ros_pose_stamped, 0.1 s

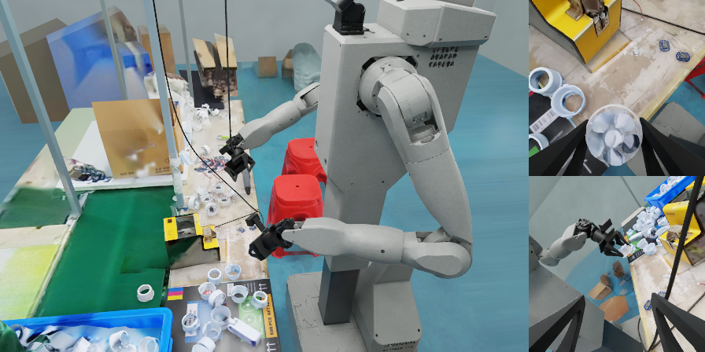R 392 -216 182, -5 100 -8, 78 -1 -63, 71. L 370 117 97, 44 -47 -76, -72 -69 1, 52. Base. Camera 458 1026 1024, -11 -82 -56, -99 13 0
right_pose: {position: {x: 0.3920, y: -0.2158, z: 0.1821}, orientation: {x: -0.656, y: -0.331, z: -0.278, w: 0.619}}
right_gripper: {position: 0.0712}
left_pose: {position: {x: 0.3701, y: 0.1168, z: 0.0974}, orientation: {x: 0.865, y: -0.366, z: 0.314, w: 0.141}}
left_gripper: {position: 0.0523}
base: {forward: 0.0000, left: 0.0000, turn_left: 0.000}

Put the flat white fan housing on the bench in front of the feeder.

right_pose: {position: {x: 0.4058, y: -0.2258, z: 0.1714}, orientation: {x: -0.660, y: -0.391, z: -0.284, w: 0.576}}
right_gripper: {position: 0.0724}
left_pose: {position: {x: 0.3738, y: 0.1239, z: 0.0793}, orientation: {x: 0.893, y: -0.340, z: 0.273, w: 0.109}}
left_gripper: {position: 0.0447}
base: {forward: -0.0002, left: -0.0002, turn_left: 0.000}
